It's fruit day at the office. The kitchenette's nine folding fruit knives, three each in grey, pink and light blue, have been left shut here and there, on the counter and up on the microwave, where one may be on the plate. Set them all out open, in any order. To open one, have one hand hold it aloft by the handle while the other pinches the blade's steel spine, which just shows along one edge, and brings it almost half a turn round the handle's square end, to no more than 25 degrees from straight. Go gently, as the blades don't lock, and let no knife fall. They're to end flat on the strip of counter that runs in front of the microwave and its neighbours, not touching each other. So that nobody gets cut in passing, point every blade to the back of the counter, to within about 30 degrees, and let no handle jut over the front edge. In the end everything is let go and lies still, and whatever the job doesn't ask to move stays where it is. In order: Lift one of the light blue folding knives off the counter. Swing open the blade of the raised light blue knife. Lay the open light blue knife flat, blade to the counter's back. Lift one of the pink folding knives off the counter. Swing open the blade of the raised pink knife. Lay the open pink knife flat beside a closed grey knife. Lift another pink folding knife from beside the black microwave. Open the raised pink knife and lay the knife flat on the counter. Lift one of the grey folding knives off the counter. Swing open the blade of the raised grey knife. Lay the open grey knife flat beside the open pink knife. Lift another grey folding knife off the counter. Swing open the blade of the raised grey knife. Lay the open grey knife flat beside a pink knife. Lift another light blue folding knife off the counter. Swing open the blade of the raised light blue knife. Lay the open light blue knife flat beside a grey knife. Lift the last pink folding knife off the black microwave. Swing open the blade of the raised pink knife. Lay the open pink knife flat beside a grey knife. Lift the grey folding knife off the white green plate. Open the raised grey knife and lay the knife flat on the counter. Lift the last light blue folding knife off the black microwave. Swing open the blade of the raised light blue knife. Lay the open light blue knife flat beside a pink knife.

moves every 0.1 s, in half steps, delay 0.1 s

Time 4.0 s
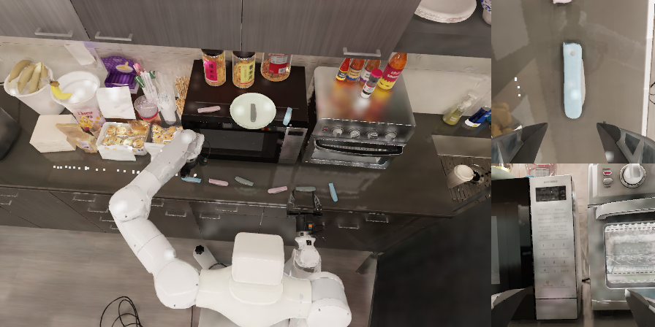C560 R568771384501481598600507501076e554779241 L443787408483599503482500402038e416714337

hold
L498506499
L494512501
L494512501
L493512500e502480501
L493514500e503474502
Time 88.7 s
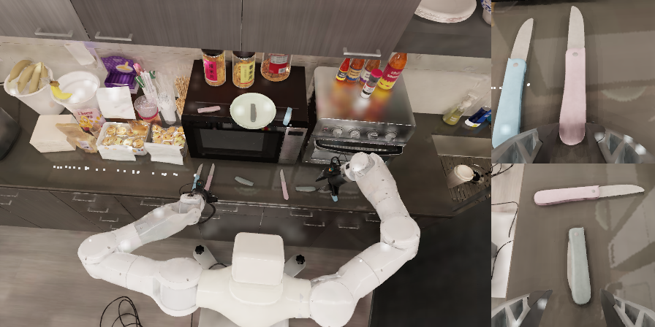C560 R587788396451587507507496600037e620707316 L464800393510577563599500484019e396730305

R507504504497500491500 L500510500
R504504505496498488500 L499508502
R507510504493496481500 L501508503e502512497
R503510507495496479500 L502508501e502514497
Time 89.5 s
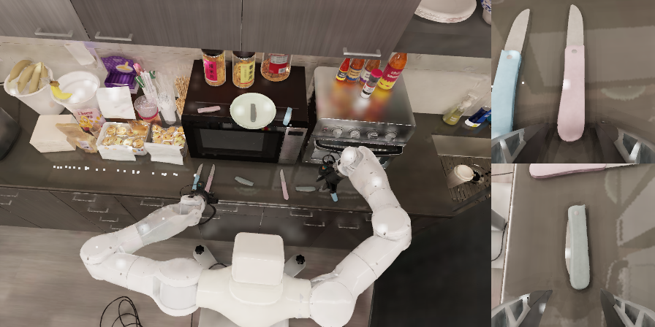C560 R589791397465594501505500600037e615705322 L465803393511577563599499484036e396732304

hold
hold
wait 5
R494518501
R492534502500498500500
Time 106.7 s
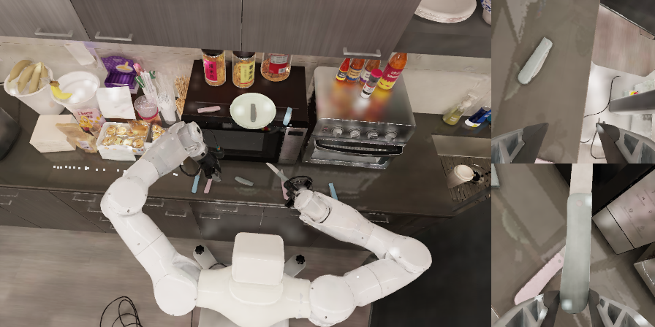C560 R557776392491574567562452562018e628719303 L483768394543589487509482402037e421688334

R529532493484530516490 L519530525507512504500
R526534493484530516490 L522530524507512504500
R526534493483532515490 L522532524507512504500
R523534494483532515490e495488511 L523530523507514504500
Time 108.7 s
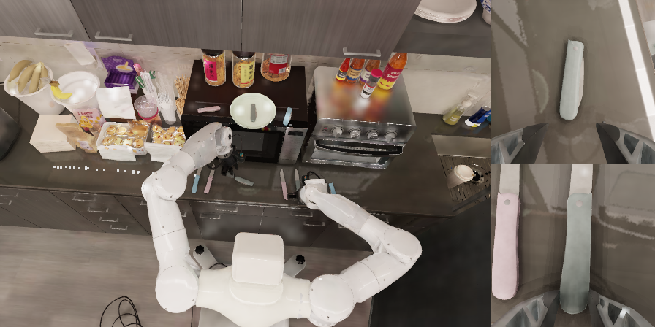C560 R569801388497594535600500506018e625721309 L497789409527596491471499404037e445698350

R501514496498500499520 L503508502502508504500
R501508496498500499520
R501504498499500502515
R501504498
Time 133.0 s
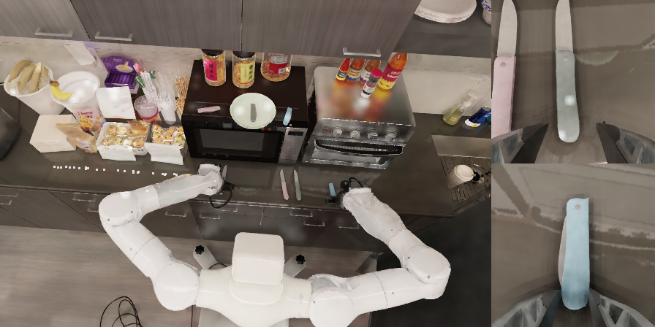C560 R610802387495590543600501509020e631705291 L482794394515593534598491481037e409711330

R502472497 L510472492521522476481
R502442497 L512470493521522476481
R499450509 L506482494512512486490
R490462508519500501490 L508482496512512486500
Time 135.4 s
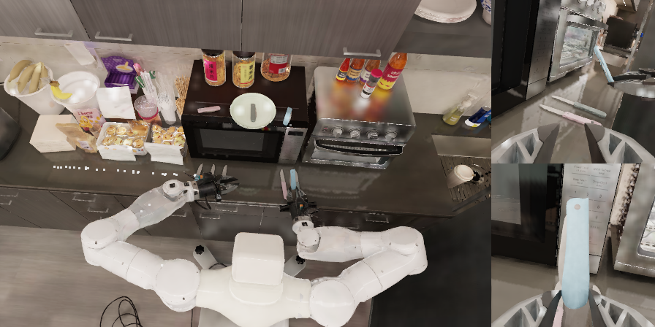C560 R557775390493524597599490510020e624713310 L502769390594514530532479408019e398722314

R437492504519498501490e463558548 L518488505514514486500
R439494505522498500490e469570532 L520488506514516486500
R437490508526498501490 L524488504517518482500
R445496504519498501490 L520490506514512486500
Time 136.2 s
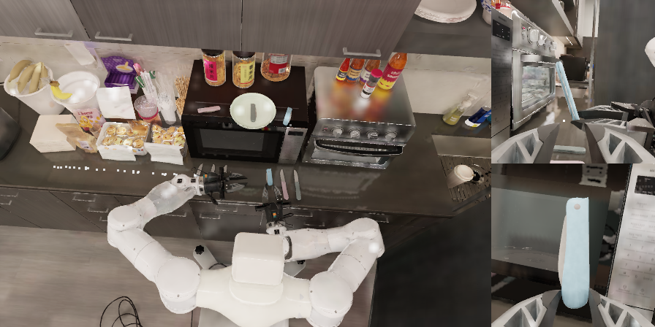C560 R532771391490490599599487509020e608739323 L511765389599486507506495400019e409731328

R472494505520500499490e478556486 L528492509
R479498505517500499490e483552482 L528492502
R483498503514500500490 L524492500
R489498502510502499490 L517494499
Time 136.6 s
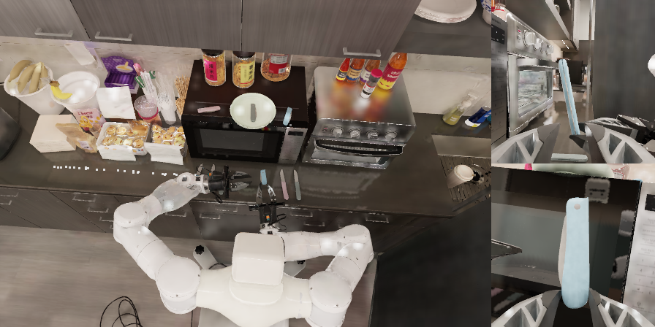C560 R527770392489477597599486508020e604750321 L515765390599485505505497400019e412732331

R493496503512500501490e495532479 L514494500e503508499
R495494504514500500490e496540471 L516494501e504510501
R501502503516502498490 L516492501
R493498503517500499490 L516492501
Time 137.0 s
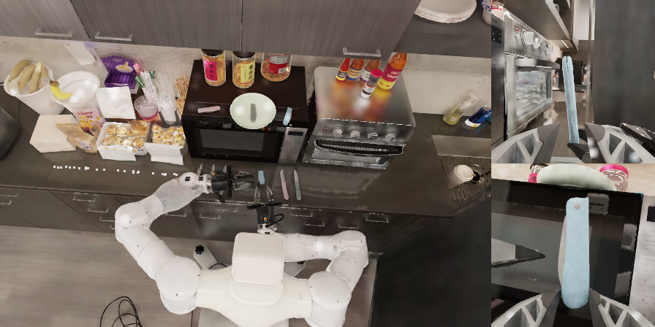C560 R525769392489468594599485507020e602756318 L518764390599485505505497400019e413733332

R495498504513500499490e490530479 L514494500
R499500502506500499490e498524477 L510494499
R508502503 L504496501
R503496502 L503496502
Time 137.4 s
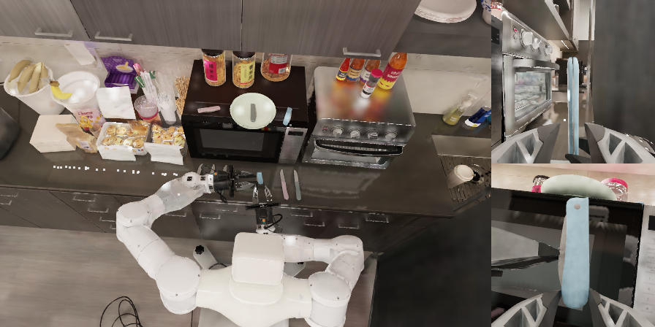C560 R524770392488462592599485507020e600760316 L520764390599485505505497400019e414733332

R502496501 L503496502
R502496501 L502496501
R502496501 L501496503
R502496501 L501496503
L501496503
L501496503
L501496503
hold
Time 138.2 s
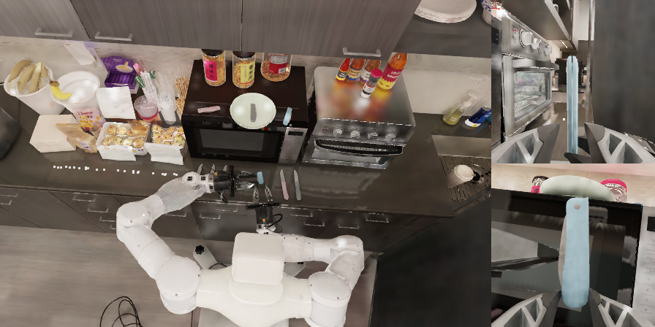C560 R524769392488462592599484506020e600760316 L520764390599485505505497400019e414733332

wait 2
L503500499
L506498499
L504498498
L502500497
hold
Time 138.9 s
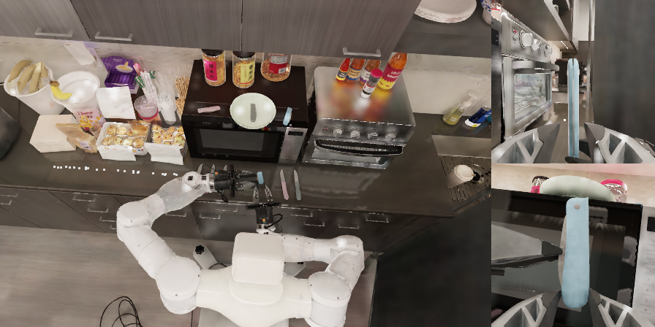C560 R524769392488462592599484506020e600760316 L521763390599485505505497400019e414733333

hold
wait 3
L501500498500500500481
L501500498500500500481
L498502499500500500494
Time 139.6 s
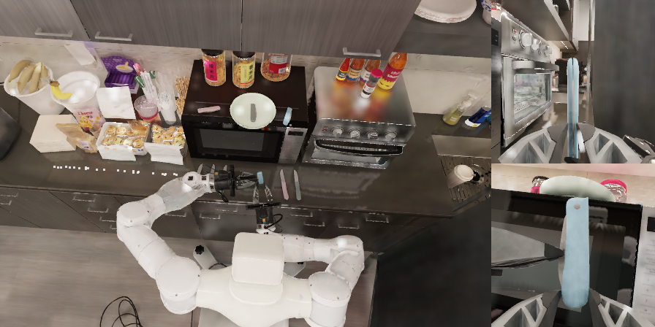C560 R524769392488462592599484506020e600760316 L521763390599485505505497400004e414733333

L499502497
L501500498
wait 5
R500502500500500500525
R500502500500500500525
R500500500500500500519
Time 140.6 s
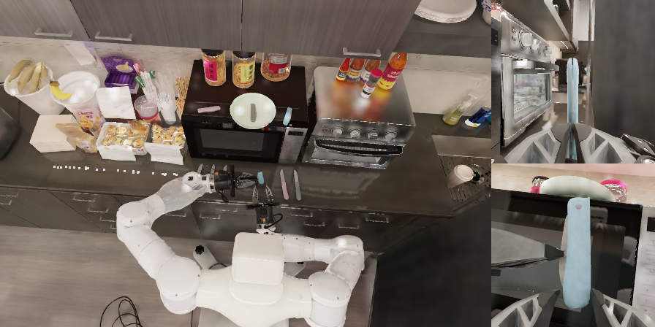C560 R524769392488462592599484506025e601760316 L521763390599485505505497400001e414733332

hold
hold
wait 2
R502500501501500491500 L496500502498500506499
R501500503501500481500 L493500500498500513499
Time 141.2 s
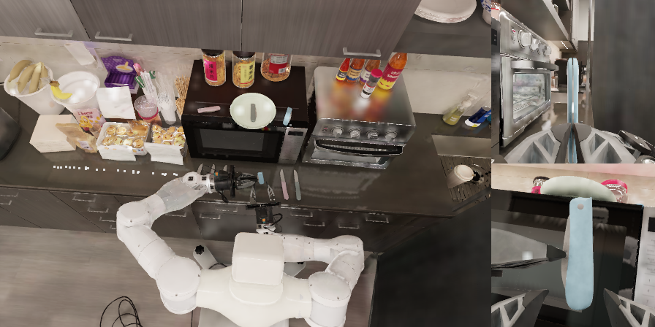C560 R524769392487462592598483506043e601760315 L521763390599486505504497400001e413732332

R499500504500500478500e518506476 L488496499500500524499
R499500504500500478500e518512469 L487498498499502533499
R505502503499502490500 L484492499500502536499
L485492497499500538499
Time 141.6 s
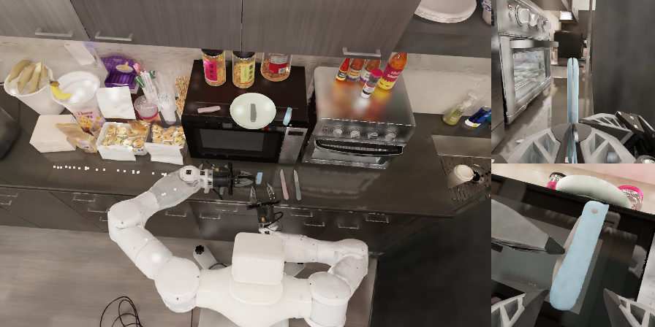C560 R523769393482463591595469507043e604760312 L519763390600502504504497400001e410726331

L487490498499500538499
Re501518477 L487490498500502536499
R516498501500500500484e512514467 L487490498500502536499
R535498502500502500484 L487490498499502538499
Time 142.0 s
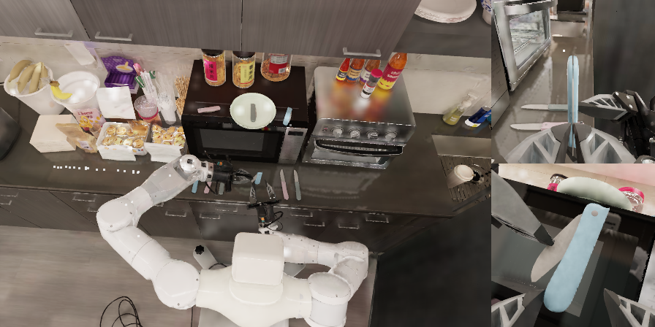C560 R522768393481463591595469507043e604761310 L516762390595531503504497400001e407717328

R523492501500502500492 L489488498500502536499e504478505
R504492501 L494486498498502535499e511478509
R507492500500498486471 L498484499498502528499
R518492502501498469471e534480477 L500486500502502523499
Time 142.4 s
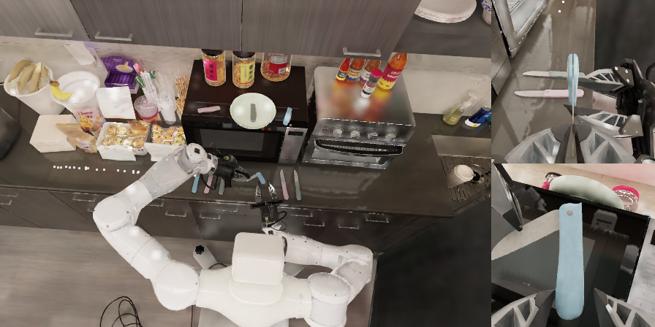C560 R527767393481464591594467507024e608760307 L513760390581558502505496400001e408711329

R522490503503500463481e539474473 L497492498501502520499
R522490500502500465481 L497492498499502519499
R521488502502500465481 L498492499498502521499
R522486503502500465490 L500492500500502522499
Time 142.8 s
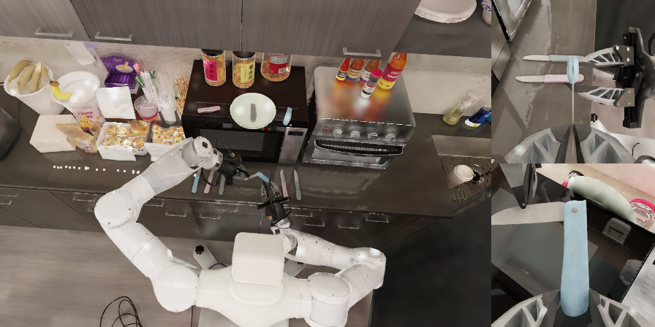C560 R529766393472468590584446507019e614755304 L512758390573569501505496400001e411706331

R519486503502500465490 L500492500500502522499
R518486502502500465490 L498492499499502519499
R518484502502498465490 L498492499499502519499
R518484502502498465490 L498492499498502521499
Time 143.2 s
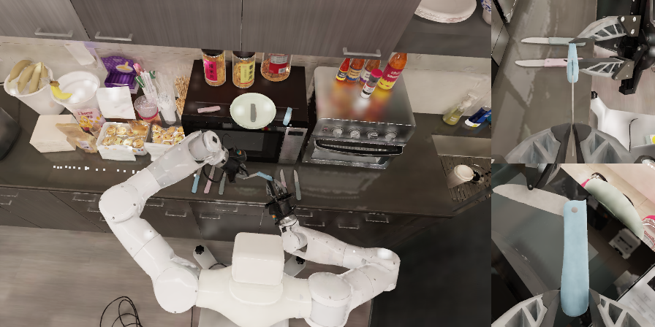C560 R533763393463476590565424507019e622746301 L511757390559580500505496400001e416700335

R518482502502500465490 L499490502498502521499
R515482503502500465490 L499490502498500521499
R515480503502500465490 L499492502500500522499
R513480502502500465490 L499492502500502522499
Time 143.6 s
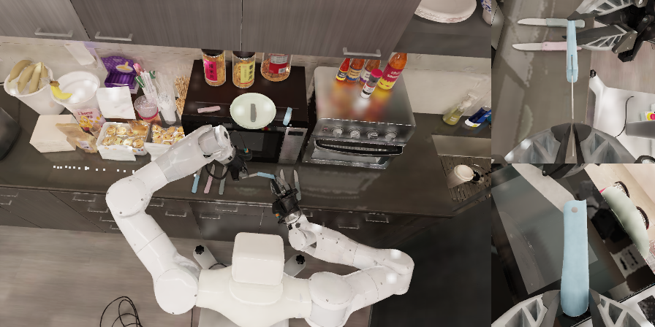C560 R535759394457484589546411506019e626738298 L511755389548588498504496400001e421694337

R512480503502500465490e516472477 L499492502500502522499
R511480502503500463490e513476477 L499492502501500520499
R509488504502502479490 L501494503501500510499
R508488503501502484490 L501494503499500509499e531462497
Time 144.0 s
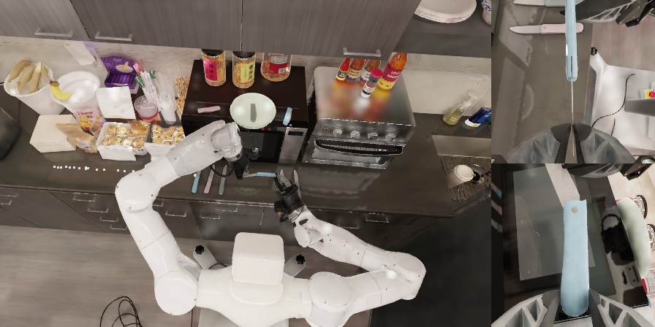C560 R537755394453495588520402505019e630731293 L510753389533594498504496400001e430687339

R506490502500500478490 L498496503498500513499e539454495
R508486503501500477490 L499494504500500514499
R505488503500502478490 L501496503501500513499
R505486503501502477490 L501494503500500514499
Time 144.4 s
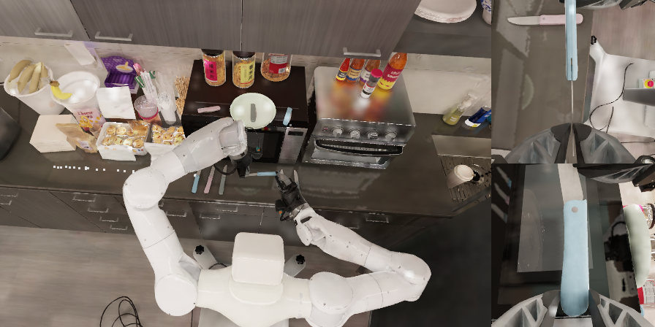C560 R537753394453502588505400505019e631728292 L510752390525597497504496400001e436680339

R505486503501500477490 L499494502500500514499e542466495
R506492502502500487490 L501496503500500507499e532468492
R506498502
hold
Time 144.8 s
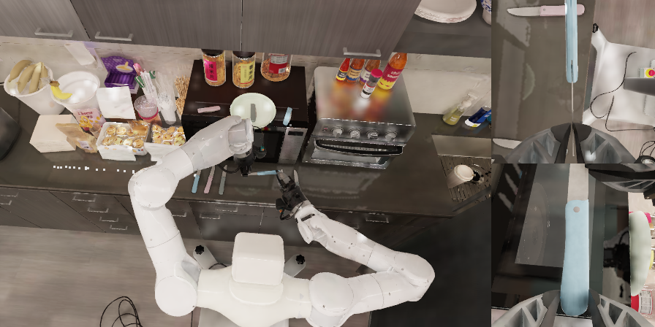C560 R537751394453507588493400504019e631726292 L511751390518598497504496400001e442675338

R503500502
R503500502
R503500502
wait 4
L497500501502500501517
L497500501502500501517
L501500498500500500511
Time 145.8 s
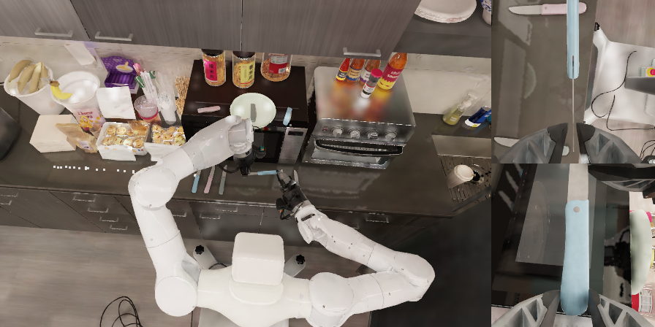C560 R538751394453507588493400504019e631726292 L510751390517598498505497400011e442675338

L503500495
L503500495
L503498495
L503496495
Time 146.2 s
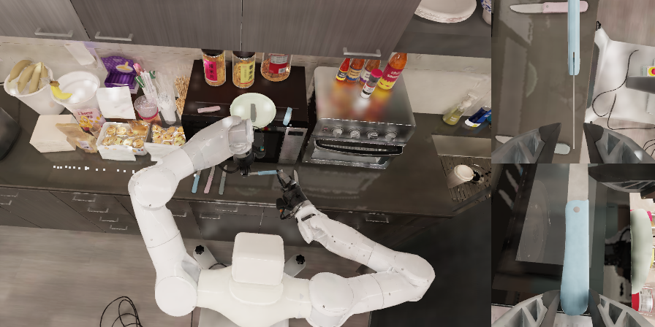C560 R538751395454507588493400504019e631726292 L510752390517599498505497400017e442675338

L503492495
L498468496
L494446498e516464477
R503502499490510508490 L496454502513512502521e508460470
R506504499481520518490 L495474504526522505521
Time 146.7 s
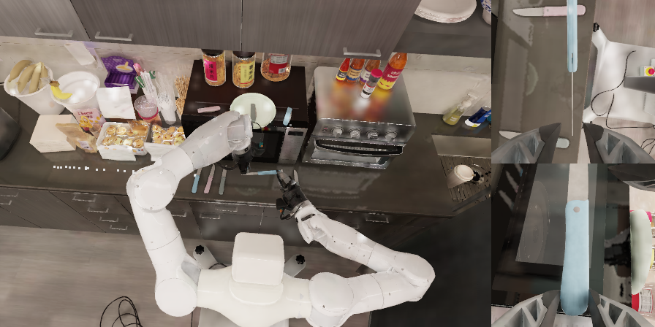C560 R538751395455508589494400505019e631726292 L509744391517599500503499400022e443671335

R503506495480522523490 L492480497526526508511
R508508496480522523490 L491474499526524508500
R515512496478520522490 L489472502526526508500
R519514496479520520490 L485474504526526508500
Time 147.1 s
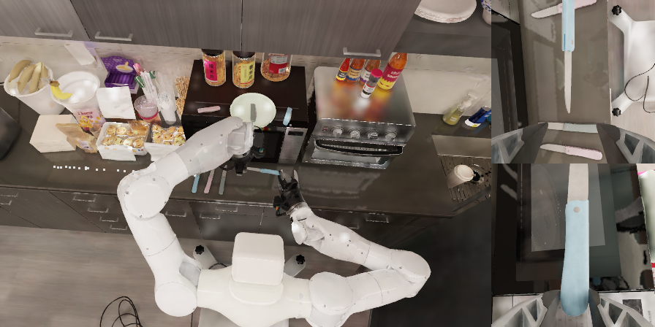C560 R540753394467515593509402519019e630728294 L506740392513598515488517402038e441666330

R524518497481524521490 L483472508525526509500
R525520495481524521490 L480470508524526511500
R528526495478522522490 L477468513523526513500
R532526495478522522490 L474470517523526513500
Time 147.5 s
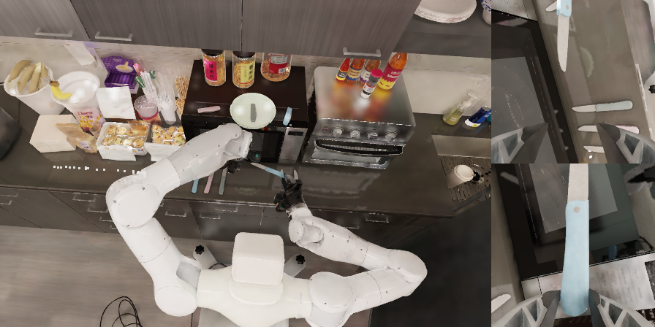C560 R546757393481527594531410532019e629731295 L502733396510594534466535413038e436663323

R537528496479522520490 L471470519522526514500
R538528494481522521490 L471468519522528514500
R541532496481524521490 L470468523520528516500
R544534496479524520490 L469470525520526516500
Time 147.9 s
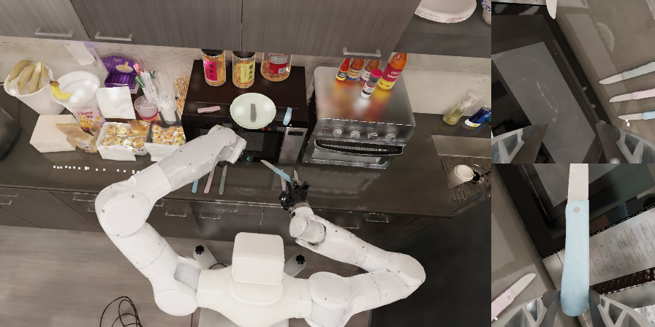C560 R554763392491539591550422538019e629734293 L495726401508587548445544429038e431661317

R544536496479524520490 L467472528519526518500
R545536497479524520490 L466474530518528517500
R547538495478524519490e505488496 L466474533515528517500
R547538495479524520490e507482497 L466476533515528517500
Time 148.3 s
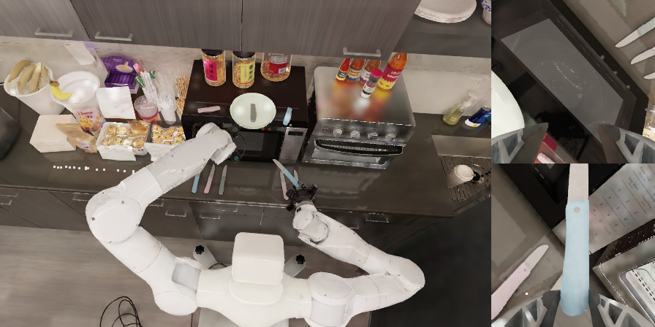C560 R562771391499553585568438540019e629736291 L488719408507580559426544449038e427661314

R544536498479524520490 L467474538515528517500
R543538497479524520490 L466476540514528519500
R541536496479524520490 L467480543512530518500e477522506
R542538495479524520490 L469482542510530517500e476524510
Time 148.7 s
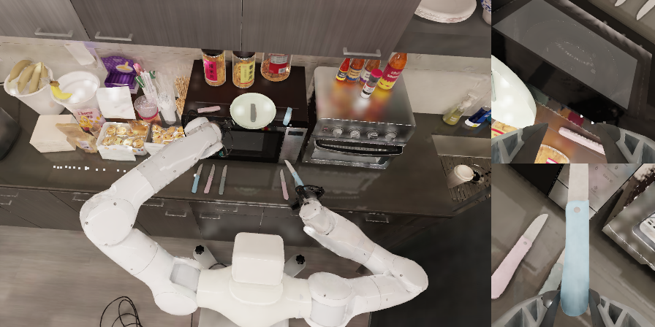C560 R570779389503566575583456535019e630734290 L480714417510575566411536472038e424663313

R540536498479524520490 L471486543510530517500
R536538497478524519490e503486507 L475486544510530517500
R532536500479526520490e501486510 L473492544506530516500
R532534500481524518490 L474494545506532516500
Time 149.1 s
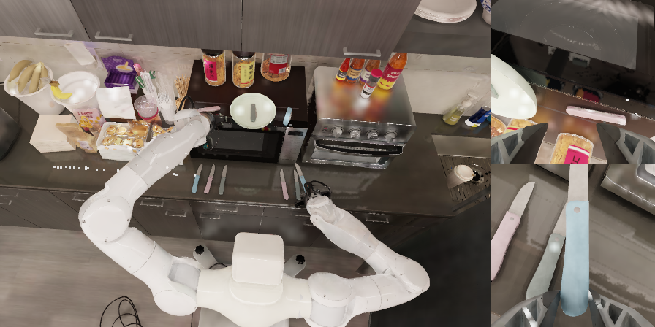C560 R577787388503578562594476526019e630733291 L475712426516572568403524497038e421668315

R524534500479524520490 L477496545506532516500
R519532501479524520490 L481498543504532515500
R515528503479524520490 L484500542503532514500
R511526502481524518490 L486502539501530513500
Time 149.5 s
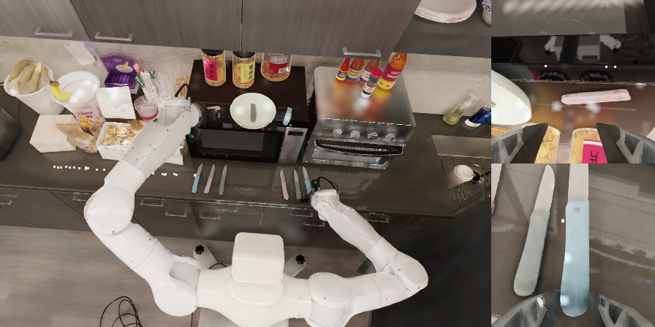C560 R581795387500588548599493511019e629733293 L470712436523572565403511522038e421671320

R507512504491514511490 L494500523501518506500
R505516503498504503490e501492506 L498498521501516506500
R502522501e501492503 L501504520500522507500
R504526498 L497506522501520506500
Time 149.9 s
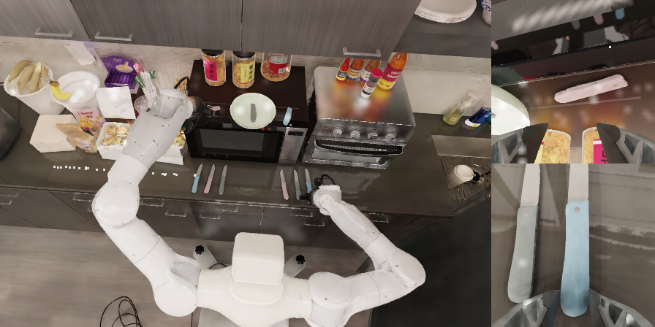C560 R582799388498590543600501503019e629734295 L468713441529574561408505538038e423674326

R503516499 L500500514501512503500e528486509
R501512498 L502500511499510502500e532480507
R500510500 L499502512499514504500
R498508499 L497508515498514506500
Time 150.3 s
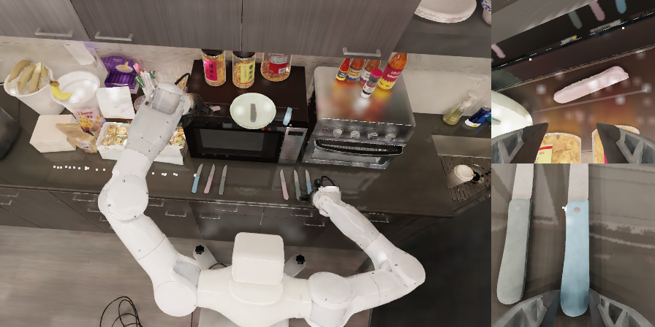C560 R582801388498590543600500503019e629734295 L468714444534575557413502549038e428673329

R499508497 L501506513499514504500
R499508497 L503504514499514504500
R499508497e502490504 L499502509501506503500e527492511
R501506498500500500519e502488504 L502498504e517488499
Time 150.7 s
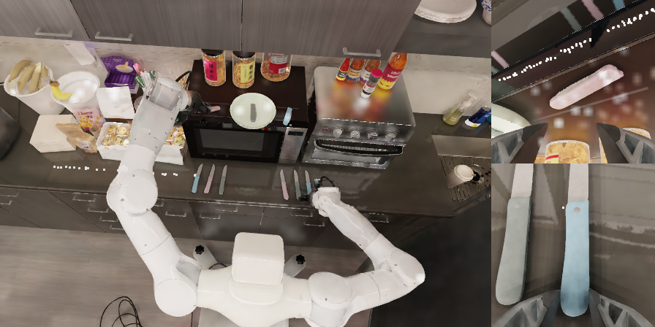C560 R582802388498590543600500503019e629734295 L468716446537576553418500557038e432674333

R503502499498500499519
R501502498498500499515 L506502499
L506500499
L506500499
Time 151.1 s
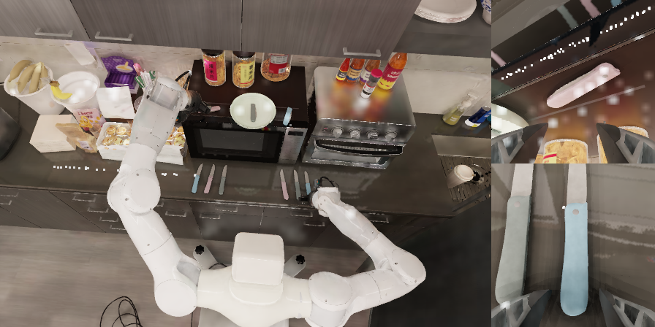C560 R582802388498590543600500503037e629733296 L468716447536576554417499556038e433673332

L504500501
L504500501
L504500501
L506498499
L506498499
L504500501
L504500501
L506500499
L506498499
L504498501
L504500501
L504500501
L506500499
L506500499
L506500499
L504498501
L504498501
L503498499
hold
L503500499
L503498499
L503498499
L503498499
L503500499
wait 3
L512518511500502500523
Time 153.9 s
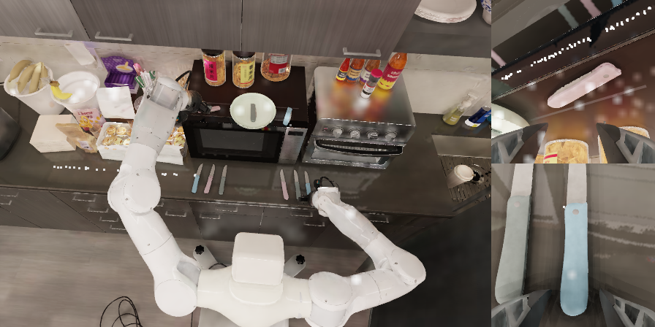C560 R582802388498590543600500503037e629733296 L468716447536576553418499557038e434673333

L521534519500502500523
L517530514498502499512
L513518513
L512518515
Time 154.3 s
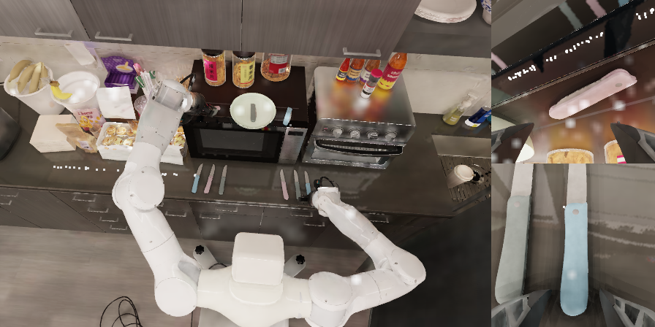C560 R582802388498590543600500503037e629733296 L471721449537577552418500558060e435675335

L514522512
L511514509e519500508
L509510508e519498508
L501508506
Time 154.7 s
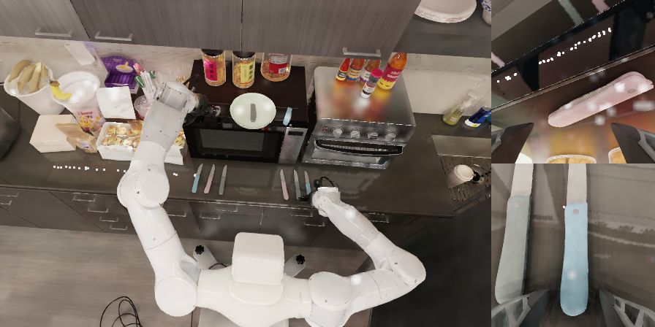C560 R582802388498590543600500503037e629733296 L473725451538576553419500558061e438677337

L501510503
L502512501
L500516500
L498516499
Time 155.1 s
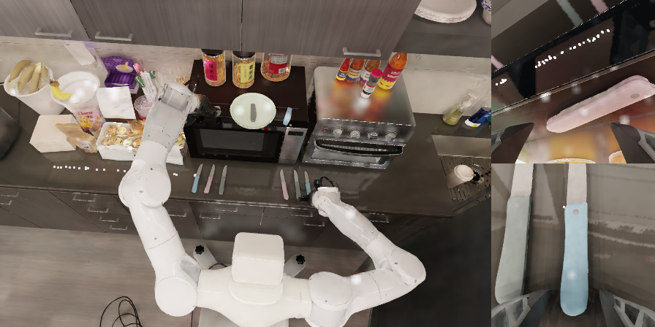C560 R582802388498590543600500503037e629733296 L474727452537576553418500558061e438677338

L500510500
L501504498
hold
hold
